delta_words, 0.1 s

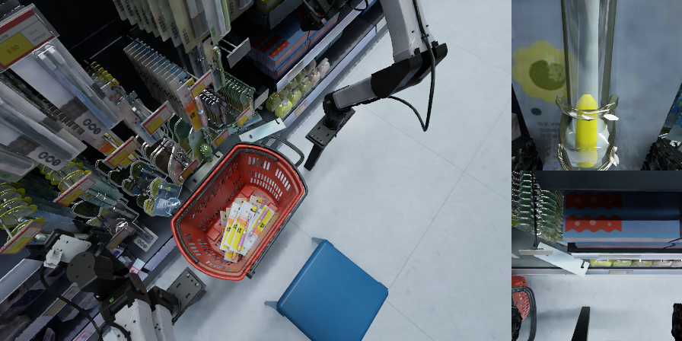R 165 510 659, -37 88 32, 66 0 76, 94. L -467 650 82, -82 18 54, 53 -12 84, 57. Camera 1239, 0 93 36, 100 0 0

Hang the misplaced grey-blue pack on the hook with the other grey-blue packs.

R right 0 L left 1 up 5 away 3 tipaway 2 cw 1 tipleft 2 close 40
